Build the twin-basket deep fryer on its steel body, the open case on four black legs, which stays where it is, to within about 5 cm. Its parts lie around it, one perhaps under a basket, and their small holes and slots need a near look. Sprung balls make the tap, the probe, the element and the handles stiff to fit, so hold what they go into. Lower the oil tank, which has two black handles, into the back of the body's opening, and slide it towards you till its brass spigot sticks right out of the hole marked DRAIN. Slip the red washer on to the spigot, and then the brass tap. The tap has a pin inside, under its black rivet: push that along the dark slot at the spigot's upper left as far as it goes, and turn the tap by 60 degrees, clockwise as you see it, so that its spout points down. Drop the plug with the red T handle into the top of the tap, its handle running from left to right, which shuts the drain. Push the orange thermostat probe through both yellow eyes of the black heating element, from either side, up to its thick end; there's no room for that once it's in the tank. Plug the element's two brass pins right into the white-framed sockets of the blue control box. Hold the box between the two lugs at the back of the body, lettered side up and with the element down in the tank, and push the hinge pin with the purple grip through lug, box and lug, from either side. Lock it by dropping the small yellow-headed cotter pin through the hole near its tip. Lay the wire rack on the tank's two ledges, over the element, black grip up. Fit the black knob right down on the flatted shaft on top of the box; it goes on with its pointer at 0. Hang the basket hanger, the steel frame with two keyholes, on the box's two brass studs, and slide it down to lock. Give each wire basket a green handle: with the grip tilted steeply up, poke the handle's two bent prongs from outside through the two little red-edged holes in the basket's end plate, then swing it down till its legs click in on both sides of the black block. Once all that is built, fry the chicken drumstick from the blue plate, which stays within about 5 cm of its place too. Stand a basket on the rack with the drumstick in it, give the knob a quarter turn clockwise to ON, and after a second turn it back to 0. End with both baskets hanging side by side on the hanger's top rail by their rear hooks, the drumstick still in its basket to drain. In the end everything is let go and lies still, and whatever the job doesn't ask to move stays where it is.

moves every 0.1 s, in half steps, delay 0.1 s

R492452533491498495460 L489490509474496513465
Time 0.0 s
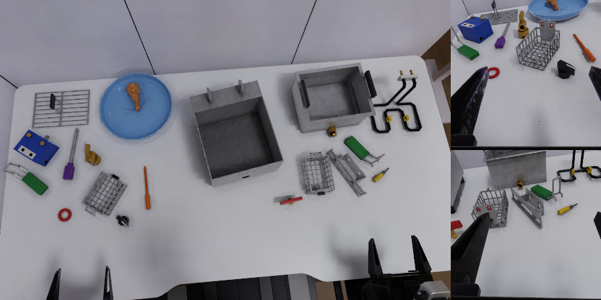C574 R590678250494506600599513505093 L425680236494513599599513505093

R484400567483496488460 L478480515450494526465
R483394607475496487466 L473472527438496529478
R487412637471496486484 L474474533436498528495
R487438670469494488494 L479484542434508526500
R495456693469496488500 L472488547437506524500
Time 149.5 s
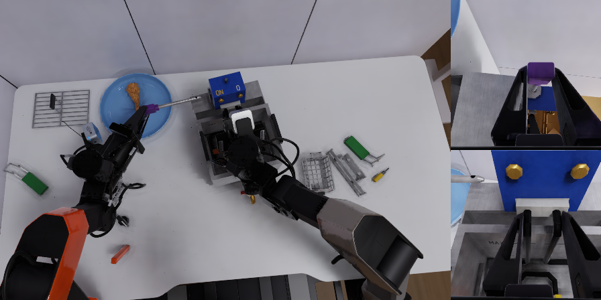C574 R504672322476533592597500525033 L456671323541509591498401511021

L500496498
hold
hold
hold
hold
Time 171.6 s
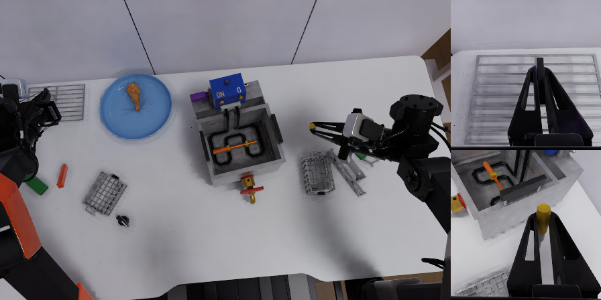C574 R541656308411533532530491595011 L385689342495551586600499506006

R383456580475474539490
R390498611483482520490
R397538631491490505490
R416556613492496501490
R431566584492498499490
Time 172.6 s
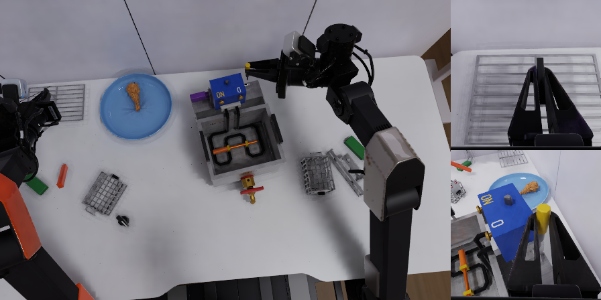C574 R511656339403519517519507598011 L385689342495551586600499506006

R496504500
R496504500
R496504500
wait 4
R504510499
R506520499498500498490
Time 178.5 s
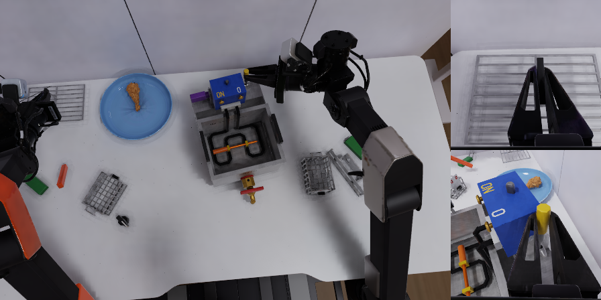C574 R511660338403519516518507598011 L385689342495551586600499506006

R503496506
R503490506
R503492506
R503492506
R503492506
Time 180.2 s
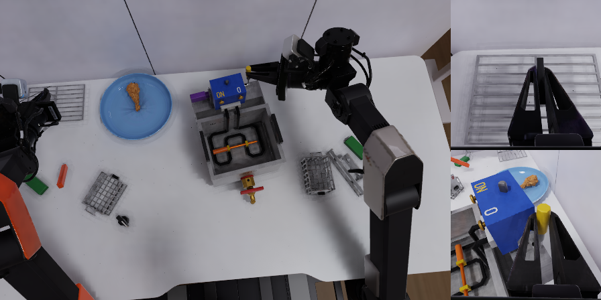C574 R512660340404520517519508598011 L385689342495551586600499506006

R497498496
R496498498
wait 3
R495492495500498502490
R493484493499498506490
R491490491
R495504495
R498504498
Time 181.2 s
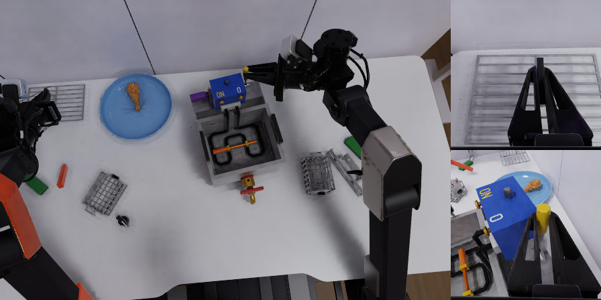C574 R510659339403518516518508598011 L385689342495551586600499506006

hold
hold
hold
R502502498
R504502499
R502504500
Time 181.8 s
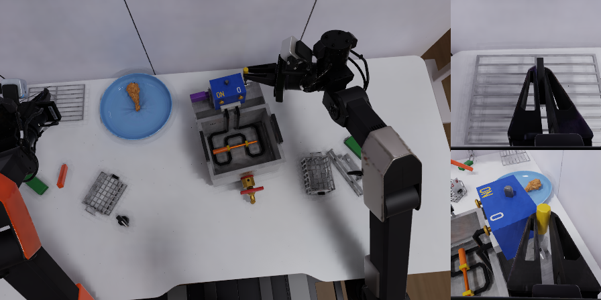C574 R511660338403518516518509598011 L385689342495551586600499506006

R502504500
R502506500
R502508500
R502510500
R502508500
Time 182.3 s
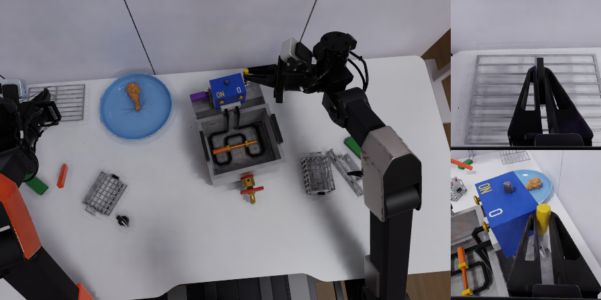C574 R511661338403517516518508598011 L385689342495551586600499506006

R502506500
hold
hold
hold
R502508498
R502516498
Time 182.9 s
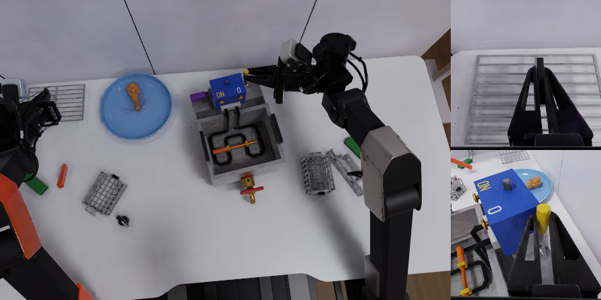C574 R511661338403517516518508598011 L385689342495551586600499506006

R502512498500500500514
R500508498500500500510
R502504500500500500507
hold
hold
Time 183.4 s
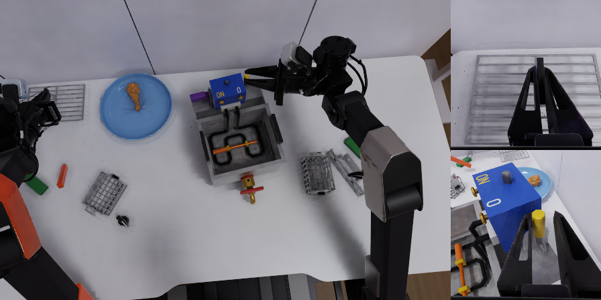C574 R511663338403517517518508598020 L385689342495551586600499506006

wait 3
R517496496
R537494492
R543494495
R540488501
R524490501
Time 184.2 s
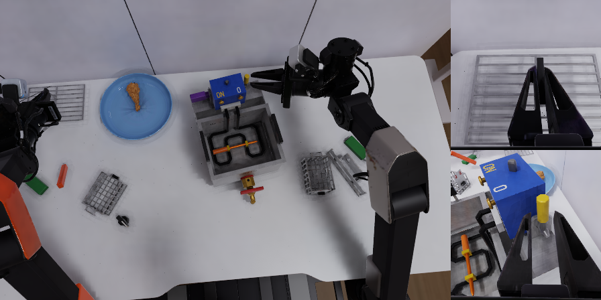C574 R516663336403517515516509598020 L385689342495551586600499506006

R512494503
R508498503
R505500505
R505498505
R505498505
R506500503
R504500502
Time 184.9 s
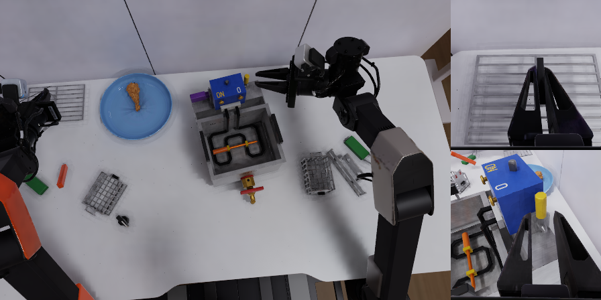C574 R518662336403517515517508598020 L385689342495551586600499506006

hold
hold
hold
R541466477489526491525 L542468471500498496495
R582430454482550482525 L584436442501496494495
R607402414486556480514 L614406427503498494495
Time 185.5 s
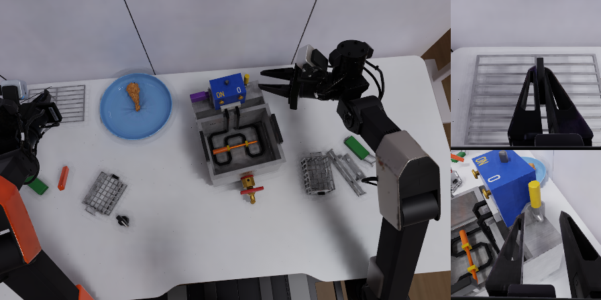C574 R525663334409528530535517592043 L391684337494551586600497509006

R612394395494554481500 L616402426503498494495
R610428378492550481500 L610412423501498494495
R606452374492548481500 L610414423501498494495
R601478369492546483500 L610412425503498492495
R597490369494544483500 L610408425503500492495
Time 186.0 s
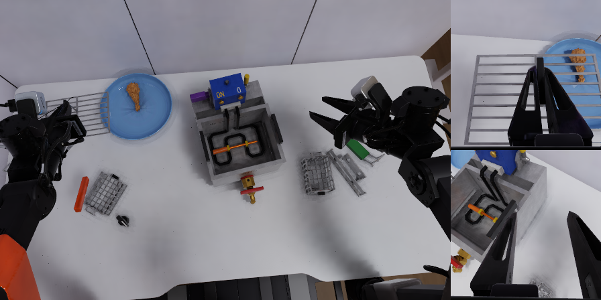C574 R552652310438548562575514564044 L417661319492550586599492514006

R593508368494540483500 L614412427503500494495
R589516368496538485500 L617412432505500493495
R586532370494538485500 L636432446505500493495
R584540373494538483500 L648454458503500492495
R565534397497530488500 L664488480499504492495
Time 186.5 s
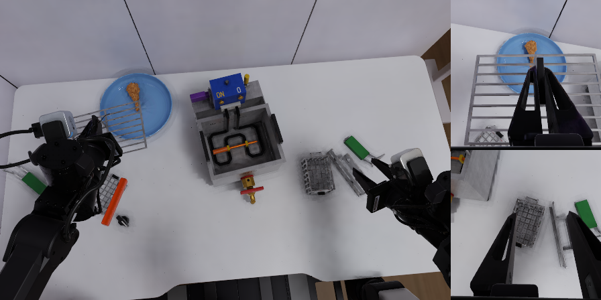C574 R575662280472563572594504533044 L445644304489548587597485520006

R546528421501522492500 L666512494499502492495
R528518449503514494500 L666530506499500492495
R516512468500508496500 L666538508497502494495
R508504485 L664536510499500494495
R501500494 L664534510501498494495
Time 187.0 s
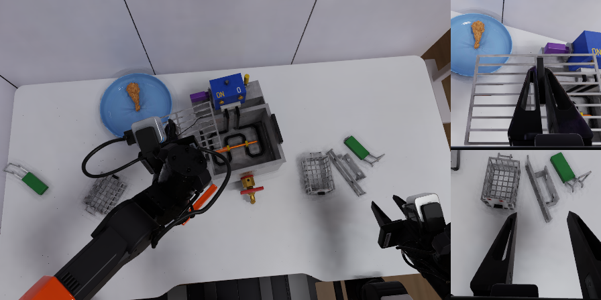C574 R582666268484565575598499522044 L482648304490549587594476524006

L636530507500500496495
L608526505498500498495
L566516504
L542508505502500498495
L520504502
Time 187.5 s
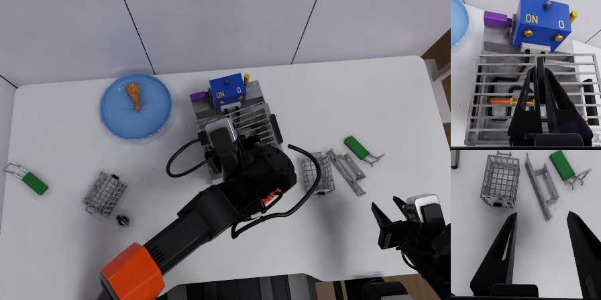C574 R582666268484565574598499522044 L505653306490549587593474525006

L508502499
hold
hold
hold
L502504498
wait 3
L500524498500500498495
L500544496
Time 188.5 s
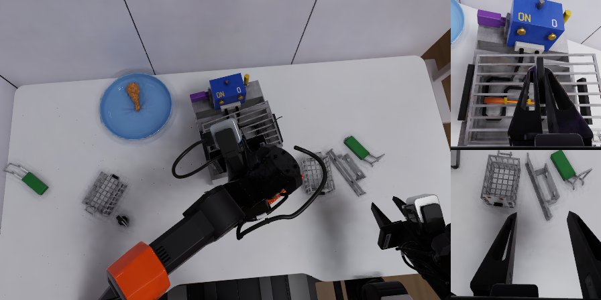C574 R582667268484565574598499522044 L506654306491547588592471525006

L497568496
L496576498
L496582500499500506495
L496584501497500508495
L504564500493500521495
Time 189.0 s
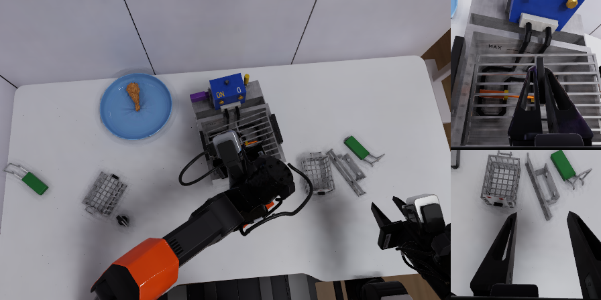C574 R582667268484565574598499522044 L507671306491547588593472525006

L512542501490500533495
L516526502492502529495
L512520503495500522495
L509516505496500516495
L507514505496500516495
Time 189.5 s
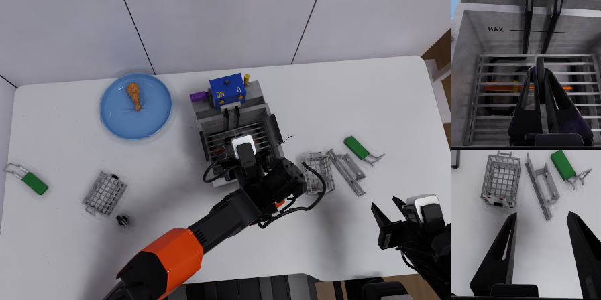C574 R582667268484565574598499522044 L508679306480550584596496526006

L506508503497500508495
L504504500
hold
hold
R452510496502494502500 L500500500500500500514
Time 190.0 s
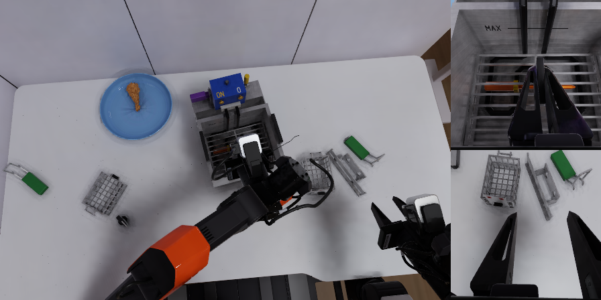C574 R582667268484565574598499522044 L509680306478550584597500526006

R442510495504494502500 L500500500500500500514
R383514488507474505500 L500500500500500500510
R349520486511470505500 L499464488500512500500
R319526480511466505500 L497428475500524500500
R298534473511464505500 L447410469502512496537
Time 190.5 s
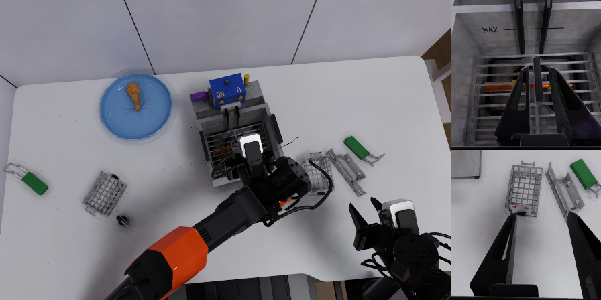C574 R565668268479558579597503524044 L510675304484551585598501518018

R284540468512462503500 L401416472504496497537
R289546464512462501500 L362444475504482502523
R313550467509468495500 L346462477504474502505
R339552478509476495500 L342470477502472502500
R341550481510478499500 L340468474502472502500
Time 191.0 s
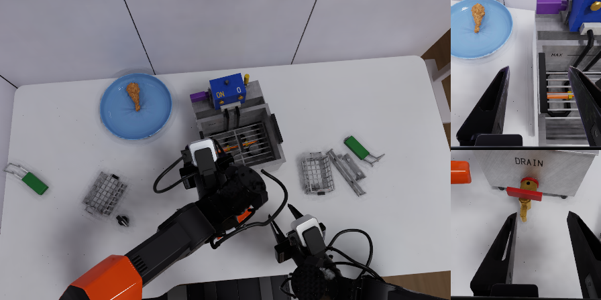C574 R521672264457546577588506546044 L480661298474548584595499530054

R347558481508480499500 L338472474504472502500
R347566481508480497500 L338478474503472504500
R349568484510482497500 L340502474501472504500
R349572484510482499500 L342522473502472502500
R351576482510482499500 L350552472502472502500
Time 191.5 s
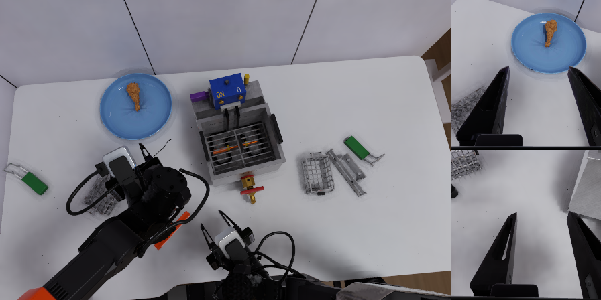C574 R485681260443536574580505560044 L443659293455545577587500550054

R351576482510482499500 L356572472502472502500
R351578482510480499500 L362590473498474504500
R353578484510482501500 L364598471498474504500
R381570487508486501500 L365598469500474504500
R405564488506488499500 L365600467498474504500
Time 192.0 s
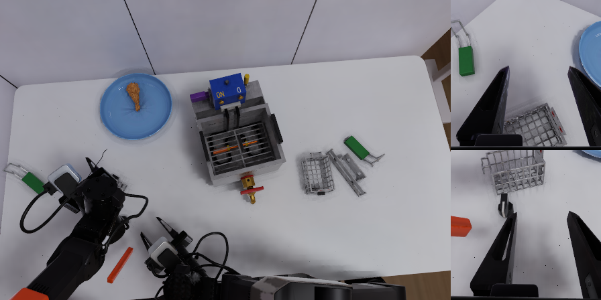C574 R451692257431527567570502571044 L412678288441542569575498566054

R438546492504492499500 L365604467496474503500
R462530495 L365602467496472501500
R482518496 L389586468496476501500
R492510497 L415570471496482501500
R498506498 L446546481496488501500
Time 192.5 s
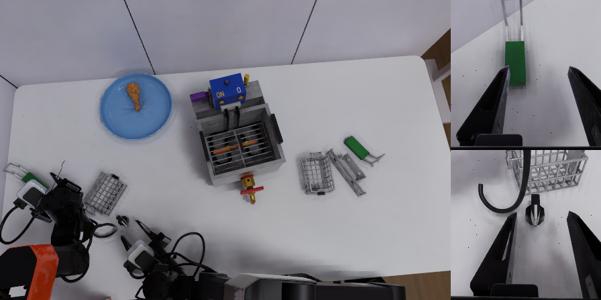C574 R442698256429526566568501573044 L384697283429540558563498578054

L463532485496492500500
L483514494
L493504493
L499502496
L499502496
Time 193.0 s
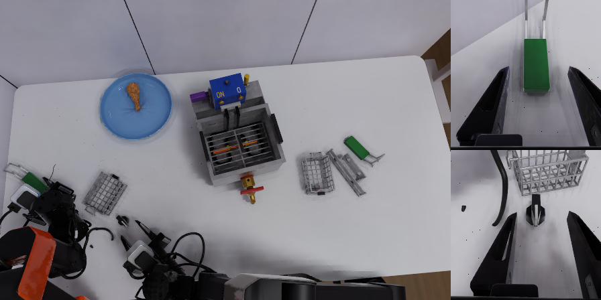C574 R442698256429526566568500573044 L380701282427541555560499580054

L499502496
L499502496
L498500498
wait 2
R480516514500502500481 L480516514500500502489
R462532530500504500481 L462534530500502502489
R462538534500504498490 L460540527498500500493
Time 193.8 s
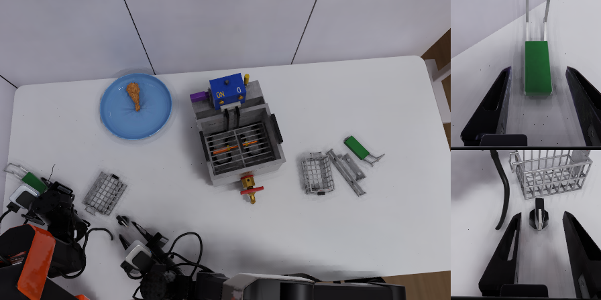C574 R438698257429524566568502573027 L377704284428541556561500579044

R474538535 L467526520
R485526524 L480508516
R490514515 L486504512
R495508507 L493504507
R499502506 L497500506
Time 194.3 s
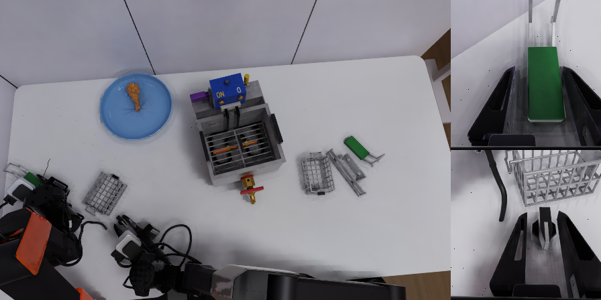C574 R434703261430525567569501572026 L372708286427541555560501580043

R501502506500500498473 L500500504502500500460
R501504504500500498473 L500498504502500500460
R501502504500502500487 L500500502500500500472
R501502504500502500491 L500500502500500500473
R501502504500500500491 L500500502500500500473
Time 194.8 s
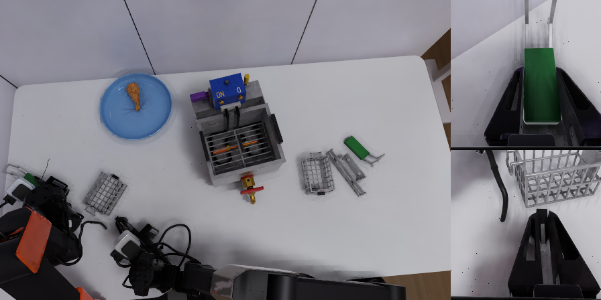C574 R434703262430526566569500573009 L372708287427541555560500580028

R501502504500500500491 L500500502500500500473
R501502504
hold
R500480498 L502480500
R500458498 L500462500
R500448498 L500446502
